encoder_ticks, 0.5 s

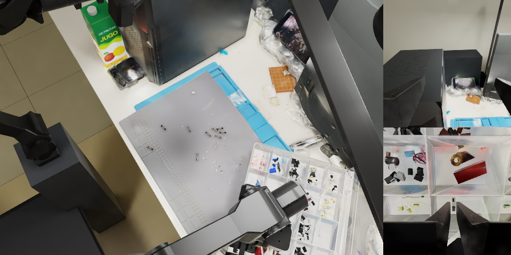R joints -1 101 80 -68 0 46, 322 -238 94, 0 -1 -100, -74 -68 0, 7. L joints -1 68 89 -33 -1 1, 359 226 455, 98 0 -19, -1 -100 -3, 86. Camera 160 -288 948, 21 36 -91, 86 -51 0
2032,3200,2953,1276,2051,2572,7,2040,2817,3062,1673,2038,2063,86

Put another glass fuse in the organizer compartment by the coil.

2112,3210,3116,1122,2052,2512,16,2040,2817,3062,1673,2038,2063,86
